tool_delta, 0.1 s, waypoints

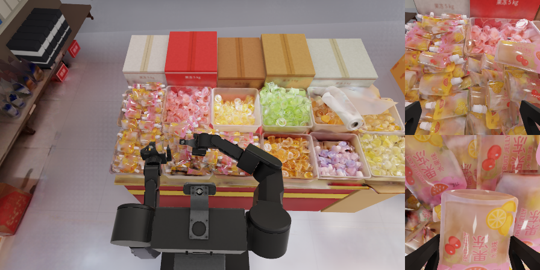R -55 1139 588, -25 91 32, 8 -31 95, 66. L -249 1083 557, 0 37 93, 100 -1 1, 99. Camera 1404, -2 87 50, 100 2 0

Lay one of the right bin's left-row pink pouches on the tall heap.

R501499500500500501515 L500500500500500500499
